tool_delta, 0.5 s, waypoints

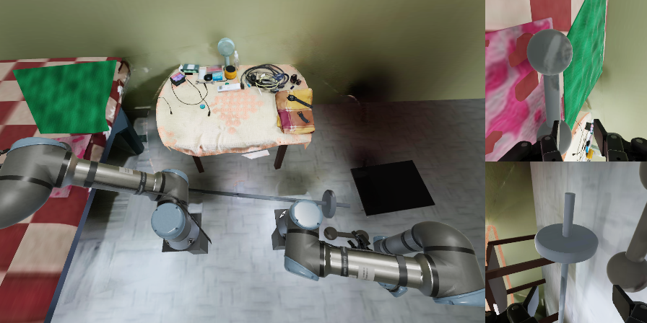R 608 1281 218, -34 41 85, 3 91 -42, 87. L -1013 794 474, 22 45 87, 0 -89 46, 45. Camera 1469, -1 88 48, 100 1 0

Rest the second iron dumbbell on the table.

R558614477502513507501 L500500499500500500499
